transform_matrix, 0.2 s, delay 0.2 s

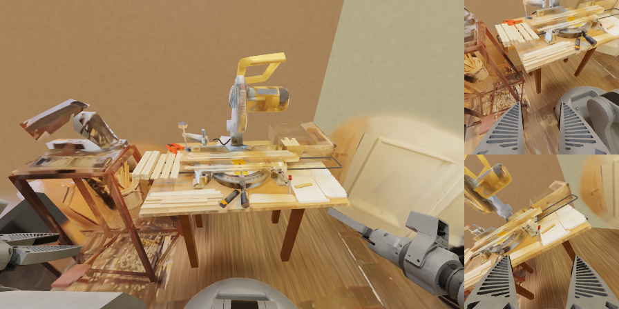R 257 -307 153, 86 22 -46, -4 -87 -50, 119. L 118 446 211, 58 -21 -79, -34 -94 0, 72. Base. Camera -123 32 636, 83 3 -55, 3 -100 0
right matrix: 0.504 -0.044 0.863 0.257 -0.449 -0.867 0.218 -0.307 0.738 -0.497 -0.457 0.153; gripper: 0.119
left matrix: 0.739 -0.344 0.579 0.118 -0.273 -0.939 -0.209 0.446 0.616 -0.003 -0.788 0.211; gripper: 0.072
base: 0.000 0.000 0.000

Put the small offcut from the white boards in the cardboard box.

left matrix: 0.739 -0.343 0.580 0.118 -0.271 -0.939 -0.210 0.446 0.617 -0.002 -0.787 0.211
base: 0.019 0.006 -0.024
